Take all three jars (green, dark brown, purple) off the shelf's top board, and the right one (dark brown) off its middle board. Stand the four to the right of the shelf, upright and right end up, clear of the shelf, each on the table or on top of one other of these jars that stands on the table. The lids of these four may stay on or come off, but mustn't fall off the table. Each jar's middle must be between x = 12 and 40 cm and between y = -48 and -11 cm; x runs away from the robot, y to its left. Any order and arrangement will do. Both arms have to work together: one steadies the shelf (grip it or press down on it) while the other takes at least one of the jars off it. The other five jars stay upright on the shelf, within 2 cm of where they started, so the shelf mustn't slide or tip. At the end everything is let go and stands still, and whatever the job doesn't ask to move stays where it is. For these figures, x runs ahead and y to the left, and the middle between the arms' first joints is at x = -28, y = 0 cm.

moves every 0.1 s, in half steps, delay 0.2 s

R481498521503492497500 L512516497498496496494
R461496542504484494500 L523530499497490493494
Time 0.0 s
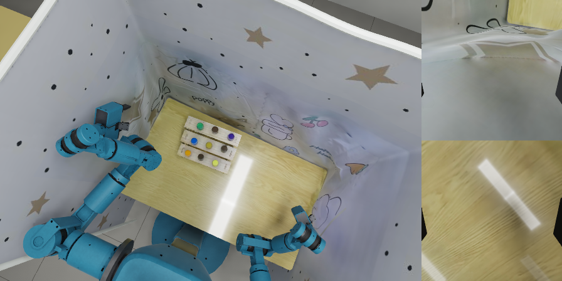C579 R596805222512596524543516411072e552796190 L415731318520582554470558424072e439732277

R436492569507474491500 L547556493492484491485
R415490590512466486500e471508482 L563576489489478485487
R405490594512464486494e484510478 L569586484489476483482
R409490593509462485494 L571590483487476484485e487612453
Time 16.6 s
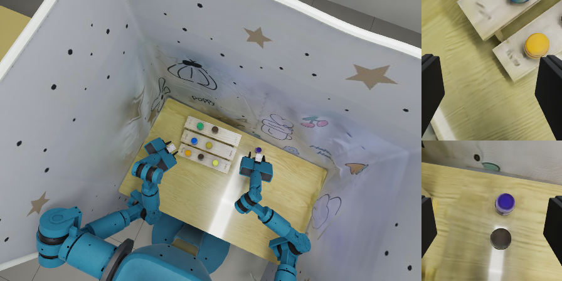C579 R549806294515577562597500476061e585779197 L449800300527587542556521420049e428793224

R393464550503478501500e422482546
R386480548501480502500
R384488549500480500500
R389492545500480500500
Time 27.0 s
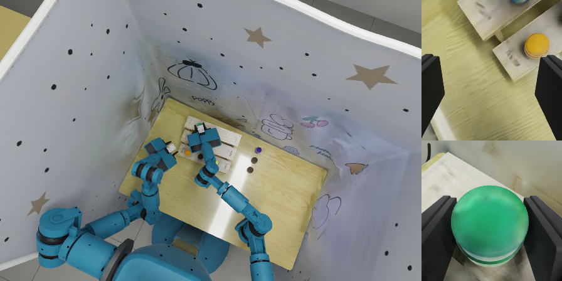C579 R481802328479565573596500527034e546765216 L449800300527587542556521420049e428793224

R519482494
R504496500
hold
hold
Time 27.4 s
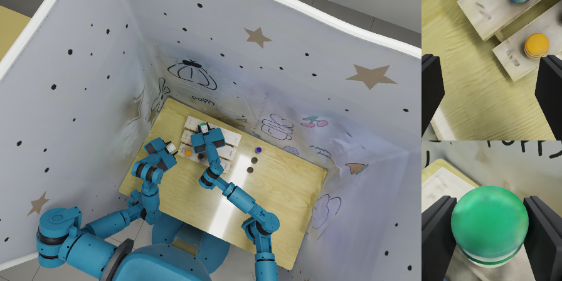C579 R485798327479565573596500527034e552764217 L449800300527587542556521420049e428793224

R524498485500508500490
R546500470500514500490
R578502449500522500490
R605500434501530502490
R611504429501532502490
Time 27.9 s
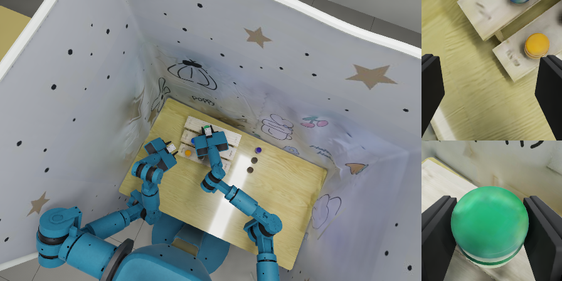C579 R495797320487565575599500517034e558769213 L449800300527587542556521420049e428793224

R611504429500532500490
R609504428500532500490
R609502428500532500490
R609508428500532500490
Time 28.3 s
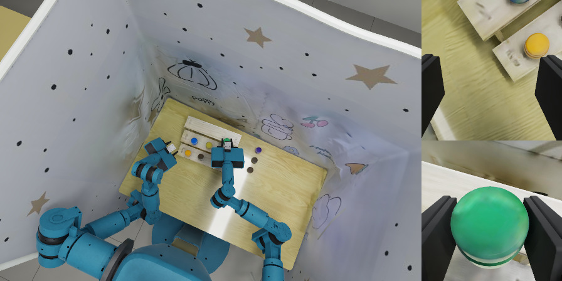C579 R516797307504564577600500494034e567778205 L449800300527587542556521420049e428793224

R608510426500532500490
R589538419498530501490
R572564418500528500490e504562418
R536594422500514500490e501566404
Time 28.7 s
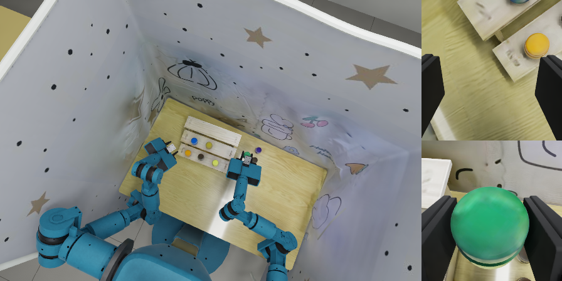C579 R540800290523564573595500469034e575786194 L449800300527587542556521420049e428793224

R505614429
R493620438
R484622446
R486612456
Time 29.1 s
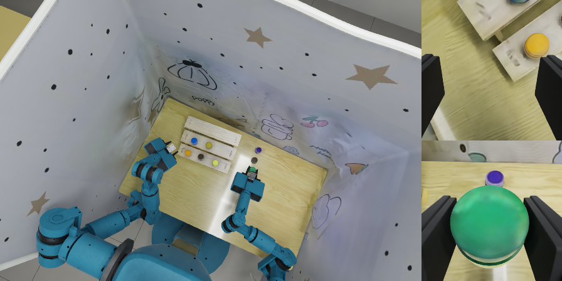C579 R546819275530563571592501461034e576798175 L449800300527587542556521420049e428793224

R489600463
R492582477e483518459
R496568486e483514470
R499546492
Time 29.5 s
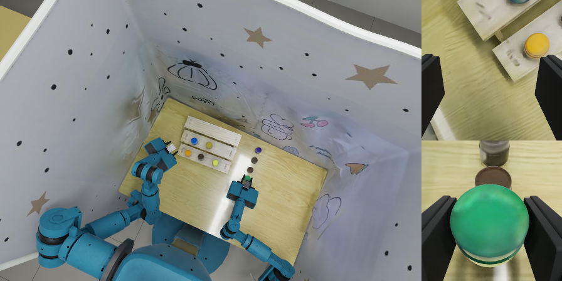C579 R544844266530564571592500461034e575803162 L449800300527587542556521420049e428793224

R501528497
R500514500500500500527
R500504500498500501527
R502500499500502500516
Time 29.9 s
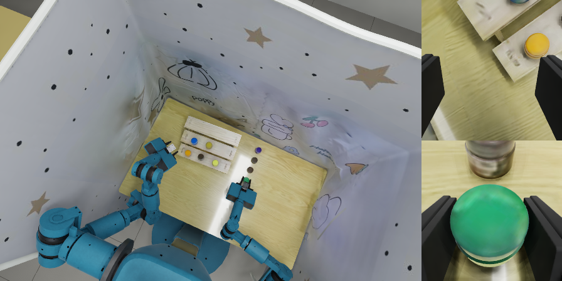C579 R543851266530564571592500461039e574805159 L449800300527587542556521420049e428793224

hold
hold
hold
hold
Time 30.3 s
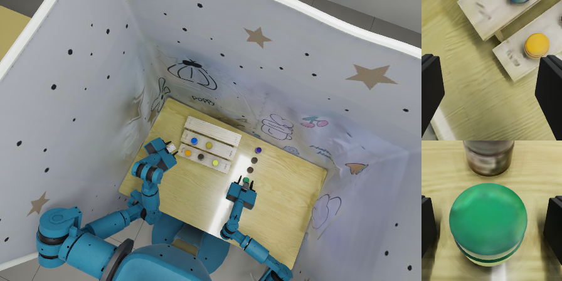C579 R543851266531564570592500460061e574805159 L449800300527587542556521420049e428793224

R498484494
R495468489
R491440473
R488416462
R489418459
R492426460
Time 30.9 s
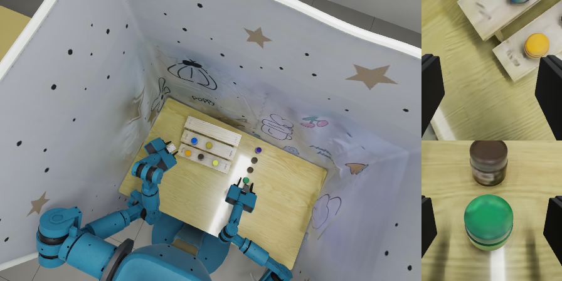C579 R542841261531564570592500460061e573805158 L449800300527587542556521420049e428793224

R495448472
R497470482
R501486491e488506488
Re489504489
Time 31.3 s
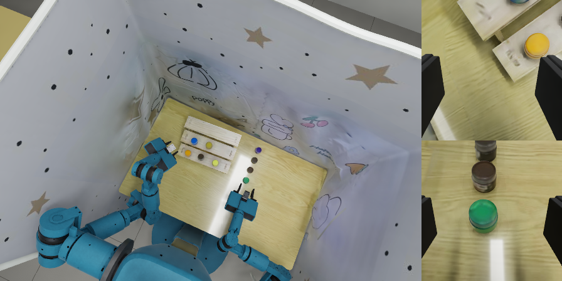C579 R541828254531564570592500460061e572806157 L449800300527587542556521420049e428793224

hold
hold
hold
hold
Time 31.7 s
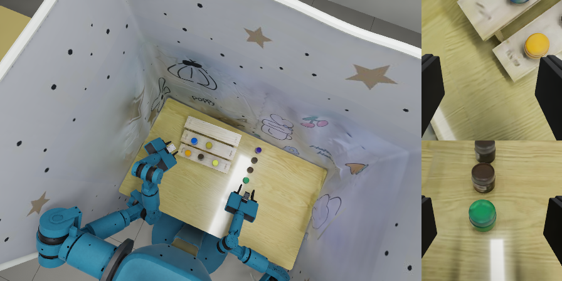C579 R541827253531564570592500460061e571806155 L449800300527587542556521420049e428793224

hold
hold
hold
hold
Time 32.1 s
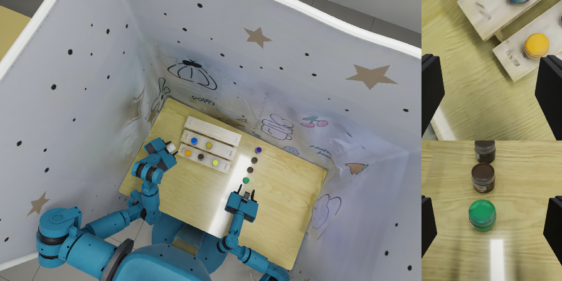C579 R541827253531564570592500460061e571806155 L449800300527587542556521420049e428793224

hold
hold
hold
hold
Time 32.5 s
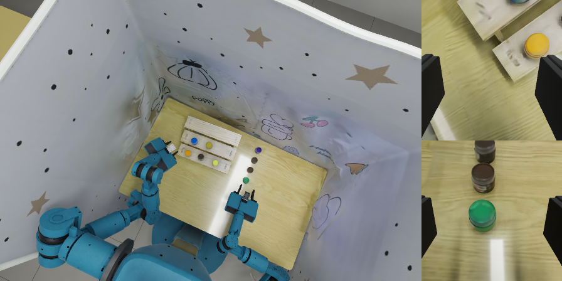C579 R541827253531564570592500460061e571806155 L449800300527587542556521420049e428793224

hold
hold
hold
hold
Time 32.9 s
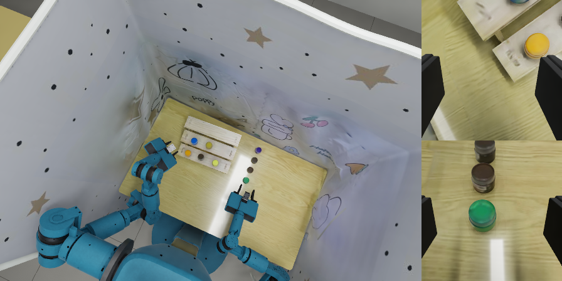C579 R541827253531564570592500460061e571806155 L449800300527587542556521420049e428793224

done
